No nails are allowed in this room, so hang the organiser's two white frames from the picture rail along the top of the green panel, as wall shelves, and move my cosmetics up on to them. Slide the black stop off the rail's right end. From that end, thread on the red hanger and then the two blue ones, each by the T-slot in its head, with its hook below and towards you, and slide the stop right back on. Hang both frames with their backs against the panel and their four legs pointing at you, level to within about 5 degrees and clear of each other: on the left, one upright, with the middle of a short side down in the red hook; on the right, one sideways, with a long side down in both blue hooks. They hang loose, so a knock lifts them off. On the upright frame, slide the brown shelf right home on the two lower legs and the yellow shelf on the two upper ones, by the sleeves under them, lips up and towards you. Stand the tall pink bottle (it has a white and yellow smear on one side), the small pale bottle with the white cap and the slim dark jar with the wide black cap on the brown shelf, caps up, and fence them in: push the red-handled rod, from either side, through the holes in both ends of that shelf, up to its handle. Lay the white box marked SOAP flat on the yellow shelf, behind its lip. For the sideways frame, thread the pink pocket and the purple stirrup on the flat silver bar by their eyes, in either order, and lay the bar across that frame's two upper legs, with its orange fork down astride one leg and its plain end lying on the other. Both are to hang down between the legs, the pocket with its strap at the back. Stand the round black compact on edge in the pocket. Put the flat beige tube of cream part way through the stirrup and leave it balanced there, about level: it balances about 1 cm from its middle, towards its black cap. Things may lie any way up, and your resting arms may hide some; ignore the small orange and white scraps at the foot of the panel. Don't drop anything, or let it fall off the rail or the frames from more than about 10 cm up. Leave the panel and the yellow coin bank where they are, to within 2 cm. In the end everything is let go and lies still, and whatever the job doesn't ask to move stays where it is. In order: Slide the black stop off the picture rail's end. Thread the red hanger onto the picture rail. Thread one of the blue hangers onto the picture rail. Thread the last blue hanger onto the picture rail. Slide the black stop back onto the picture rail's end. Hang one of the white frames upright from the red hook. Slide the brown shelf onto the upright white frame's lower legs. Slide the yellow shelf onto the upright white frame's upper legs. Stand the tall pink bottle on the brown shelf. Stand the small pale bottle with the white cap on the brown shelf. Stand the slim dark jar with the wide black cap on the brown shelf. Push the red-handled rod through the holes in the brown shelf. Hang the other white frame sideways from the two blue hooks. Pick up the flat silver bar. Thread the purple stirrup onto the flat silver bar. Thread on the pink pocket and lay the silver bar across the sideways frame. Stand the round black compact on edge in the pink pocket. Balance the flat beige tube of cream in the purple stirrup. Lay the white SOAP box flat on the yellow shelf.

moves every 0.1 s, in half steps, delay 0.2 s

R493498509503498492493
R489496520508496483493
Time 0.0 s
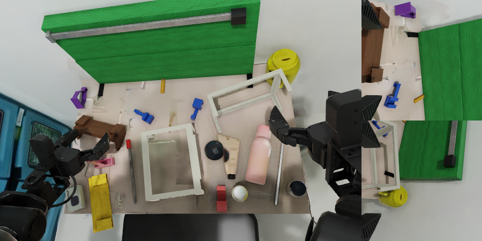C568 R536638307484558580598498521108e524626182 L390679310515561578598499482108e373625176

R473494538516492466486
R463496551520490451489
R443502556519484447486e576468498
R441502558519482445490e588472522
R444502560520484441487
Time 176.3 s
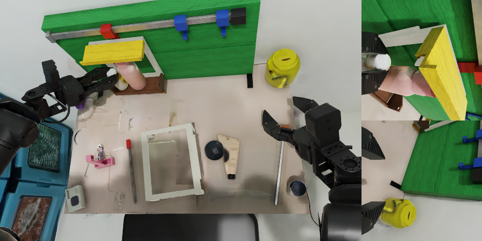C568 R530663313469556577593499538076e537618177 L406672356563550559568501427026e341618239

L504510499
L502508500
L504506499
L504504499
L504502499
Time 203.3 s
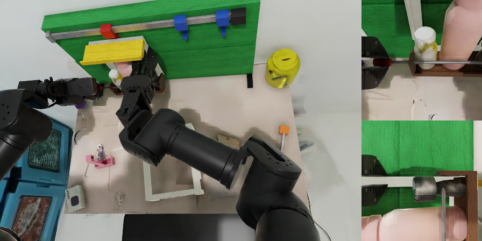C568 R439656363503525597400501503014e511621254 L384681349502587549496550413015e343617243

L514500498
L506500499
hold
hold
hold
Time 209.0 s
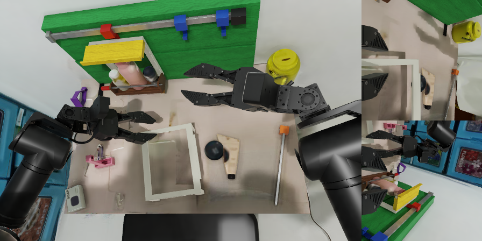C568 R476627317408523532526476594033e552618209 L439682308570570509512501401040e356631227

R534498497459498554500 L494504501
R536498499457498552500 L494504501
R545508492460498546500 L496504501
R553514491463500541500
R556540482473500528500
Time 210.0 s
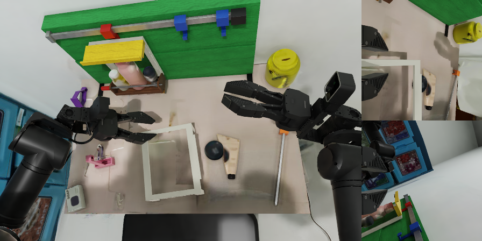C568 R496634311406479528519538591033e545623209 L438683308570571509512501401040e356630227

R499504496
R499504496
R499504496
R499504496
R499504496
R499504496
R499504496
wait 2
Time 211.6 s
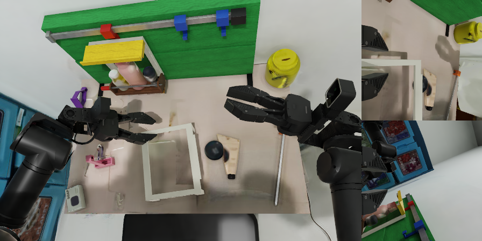C568 R497637310407479529519539590033e544623209 L439684308570571510513501401040e357631227

L531526504
L527522502
L522516501
L514508502
L508504503
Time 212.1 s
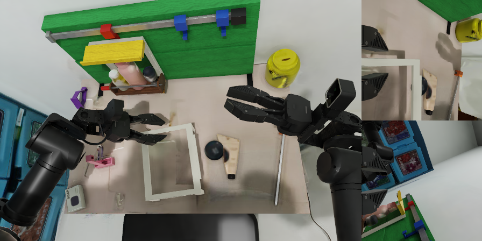C568 R497637310407478529519539590033e544623209 L445691309570571510513501401040e361632229

L504502503500502500485
L506500501500502500485
L506498499500502500463
L506500499500500500470
L504500499500500500482
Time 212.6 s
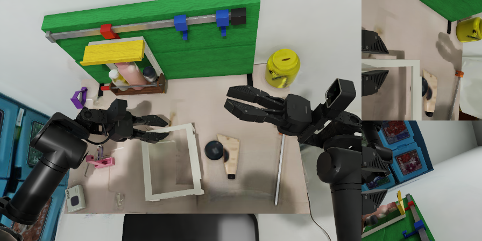C568 R497637310407478529519539590033e544623209 L446691309570571509512501401024e362632230

L504500499500500500488
L504500499500500500488
L504500499500500500488
L502488500
L500476500
L498446498496502488490
L496424501491502479490
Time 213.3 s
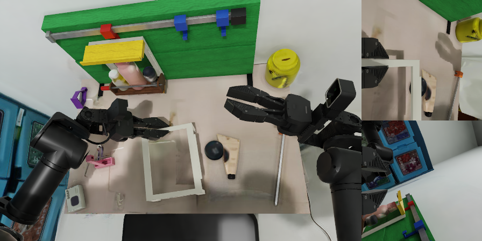C568 R497637310407478529519539590033e544623208 L447690309570571509512501401012e362632230

R488490498 L489400506487502465490
R475478495 L489382506483504452490
R450454489500500500495 L481376509480502444490
R433436485500500500495 L483372508478502440490
R422426478500498500494 L483370508478502440490
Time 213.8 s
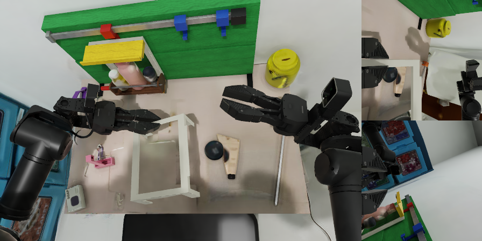C568 R492632310407479529519539590033e544623206 L446663308591541497505482402012e361632230

R418424479 L483368508478502440490
R425438486 L485374506476502443490
R434452493 L485380506478502444490
R453472498 L489412506484502460490
R470482500 L492444503491502475490
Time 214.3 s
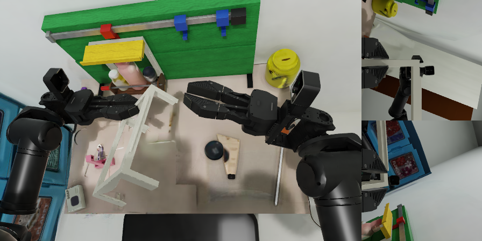C568 R475618307407479529519540590027e542623200 L443632308599491491489464407012e365633231

R486492504 L494470503496500488490
R494496503 L496488503e490496503
L498494500e488496504
hold
hold
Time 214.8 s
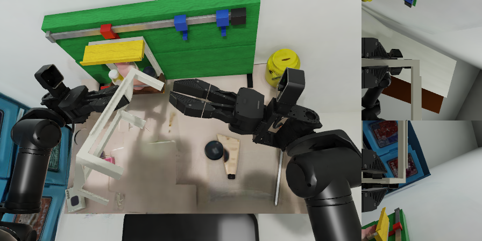C568 R469614306407478528518540590027e541624200 L442622309597475492483460410012e368634231

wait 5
R494498503
R487496506
R471492510
R459490514498500502500
R459488512
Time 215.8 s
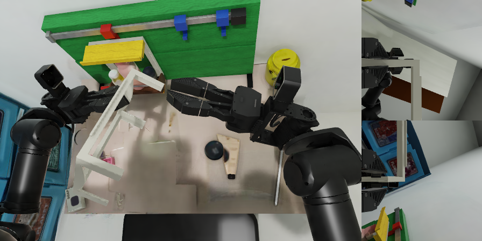C568 R467614308407479529519540590027e540625201 L442622308597475492482461410012e367634231

R463488509
R477492507
R488494504
R496498503500500500494
R496500501500500500494
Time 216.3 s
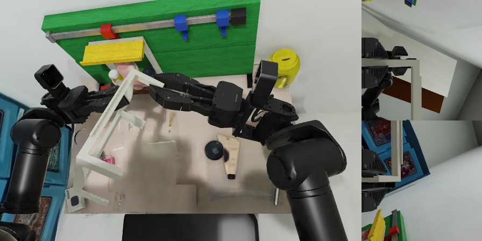C568 R459612310407478529518540590027e536627205 L442622308596475492482461410012e367634231

R498500500500500500474
R498500500500500500477
R500500500500500500486
R500500500500500500493
R500500500500500500493
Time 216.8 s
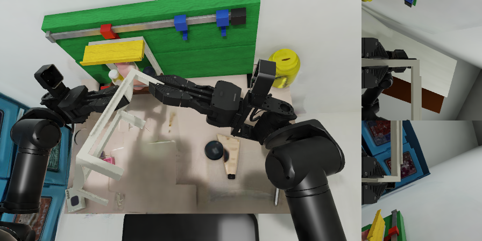C568 R459612310407478529518540590008e536627205 L442622309597475492483461410012e367634231

R500500500500500500493
L500500500500500500514
L502500500500500500512
L494502501500500500510
L488504502e478492505
L471510506e471490506
L460518505
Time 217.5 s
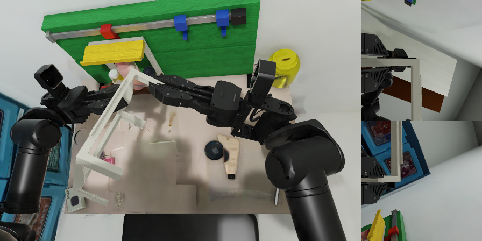C568 R459612310407478529518540590008e536627205 L441621308596474492482462410022e366633231

L450520507499496504500
L443524510499490508500
R509500505497508494492 L431538511499478520500
R515500510497514490492 L423550512498468531500
R536502515493526481492 L411558512497462537500
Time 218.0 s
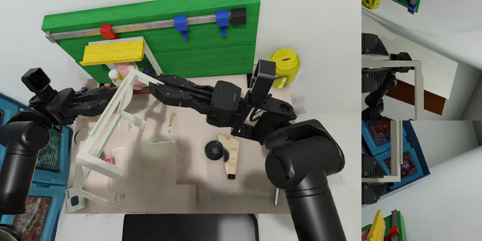C568 R459612311407479530520541589008e536627204 L430626310598480496488461409023e359631229

R554508525488536473492 L407562511497458541500
R568514527490542469492 L403564511498456545500
R577524530490548467492 L402564509498456543500
R581536531492550469492 L402564509498456543500
R583542531494550469492 L402564509496454543500e483472422
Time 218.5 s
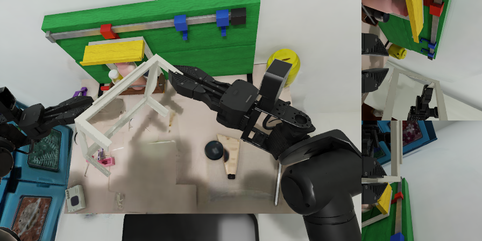C568 R474616319422506562560538571008e538624195 L404642315591518536540466415023e347625208

R584552537494550471492 L402560507498454543500e492474428
R582550539496550470492 L402562505498456545500
R577554544496552472492 L410558506497460541500
R569552547499550474492 L416552505497462537500
R557548551501546478492e475518528 L440538502497472525500
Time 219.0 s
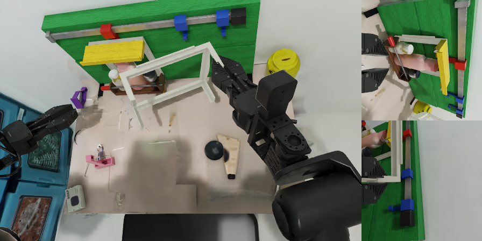C568 R495628329461525588592520535008e533625188 L382657318560546565577487438023e346621193

R550544554503544479492e481518541 L462526499498482516500
R530532540502530484492 L478514499499490508500
R512520529501518490492 L494508497
R508508515501510496492 L498504498
R499502504e509498507 L498504498
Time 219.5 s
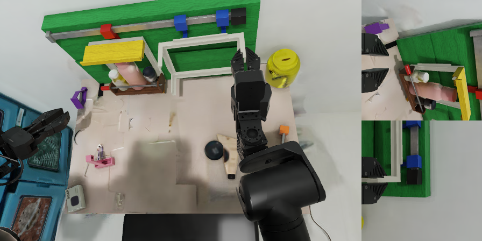C568 R511639342504528596600499496008e526629194 L371663319539555574588500453023e348620187

Re514496502 L498504498
L498504498
L498504498
L498504498
L498504498
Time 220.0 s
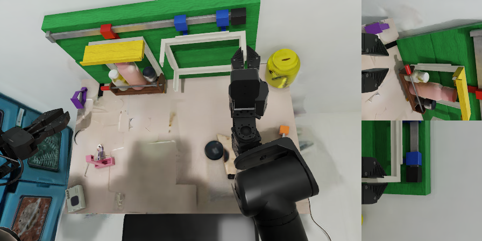C568 R510639342505528596600500495008e526630197 L371663319539555574589500453023e348620187

L498504498
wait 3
R501500506
R501500510
R502500518
R501502526e518500530
R500502530e521498534
R502498528
R500498516
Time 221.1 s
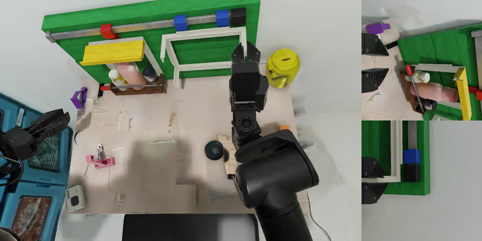C568 R511639346505528596600500495008e528630200 L370664319538556574589500454023e348620187

R500502512
R500508512
R499510508e512496511
R499512504e515496504
R500510502
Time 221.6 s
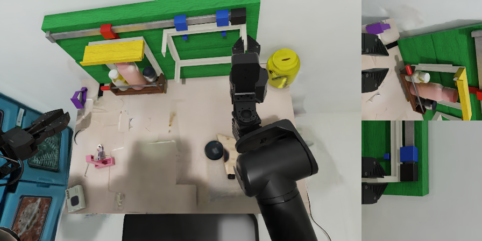C568 R511640350505528596600500495008e529630205 L370664319538556574589500454023e348620187

R500512500
R502512500
R502510500
R502510500
R502508500
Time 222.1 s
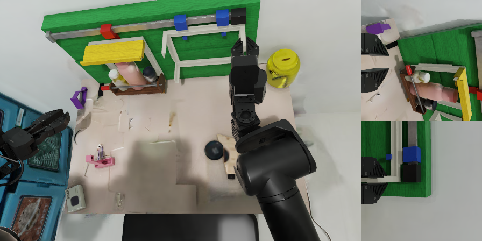C568 R511642351505527596600500495008e530630205 L370664319538556574589500454023e348620187

R502508500
R502506500e508496501
R502506500e508496501
hold
hold
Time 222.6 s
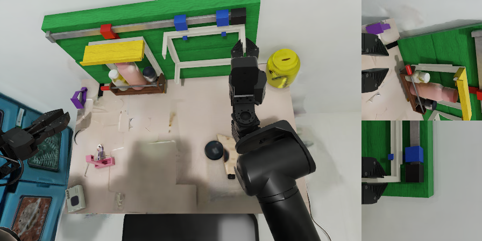C568 R511643351505528596600500495008e531630205 L370664319538556574589500454023e348620187

hold
R502500500500500500518
R502500500500500500518
R501498492500500500515
R500496484500500500506
R497492466
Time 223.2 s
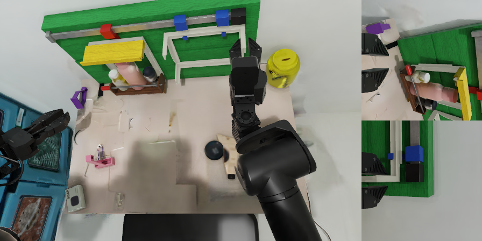C568 R511643351505527596600500495021e532629205 L370664319538556574589500454023e348620187

R498490452
R504506443496500501506
R512522442492502501506
R526552438486504502510
R536576435482506502508
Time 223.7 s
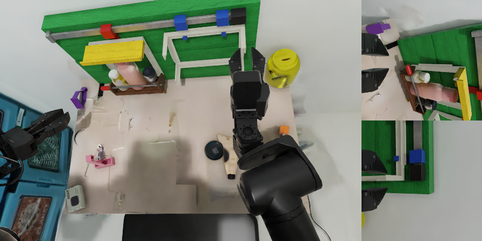C568 R512642341505528596600500495027e533627196 L370664319538556574589500454023e348620187

R545596427478508501511
R548604425476508503508
R550608423476508503510
R552606422476510501507
R550606423474510503510e486486459
